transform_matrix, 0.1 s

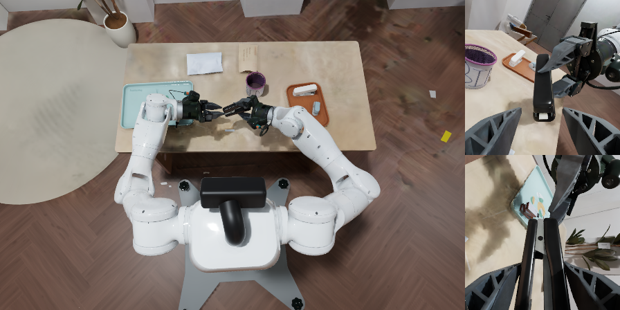R 482 -26 177, 43 80 -43, 45 22 86, 44. L 463 51 178, 11 -95 -29, -83 -25 50, 43. Camera -39 -3 1189, 30 0 -95, -1 -100 -1
right matrix: -0.782 0.453 0.428 0.482 0.564 0.222 0.795 -0.026 0.265 0.863 -0.429 0.177; gripper: 0.044
left matrix: 0.548 -0.829 0.109 0.463 -0.189 -0.250 -0.950 0.051 0.815 0.500 -0.294 0.178; gripper: 0.043

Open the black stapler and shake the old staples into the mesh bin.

right matrix: -0.782 0.453 0.429 0.482 0.565 0.222 0.795 -0.026 0.265 0.864 -0.429 0.177; gripper: 0.038
left matrix: 0.547 -0.830 0.104 0.463 -0.189 -0.244 -0.951 0.024 0.815 0.501 -0.291 0.170
